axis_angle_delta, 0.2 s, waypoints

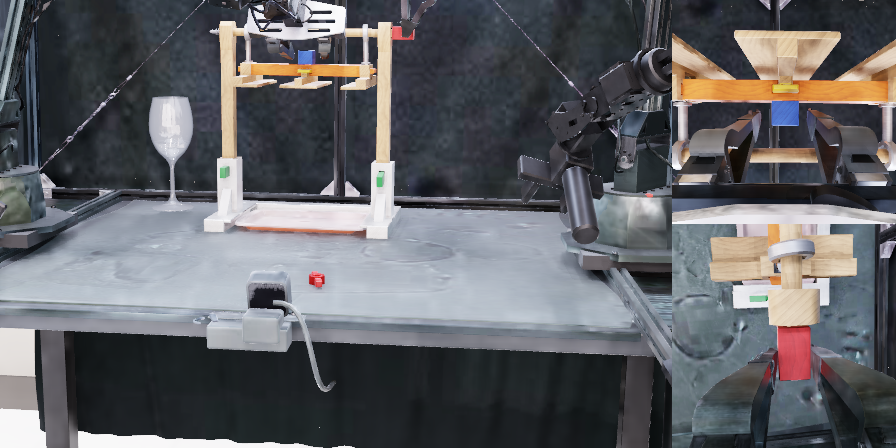R 212 -129 326, 5 34 -94, 100 -4 4, 19. L 215 32 287, 90 -4 -43, 4 100 -1, 44. Camera -1398 -212 321, 97 12 -19, 12 -99 1

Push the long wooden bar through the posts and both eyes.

right position: -0.1 0.8 0.2; rotation: 0.99 0.15 0.01 1.2; gripper: 0.0
left position: -1.1 0.0 0.3; rotation: 0.20 0.77 -0.61 0.6; gripper: 4.5
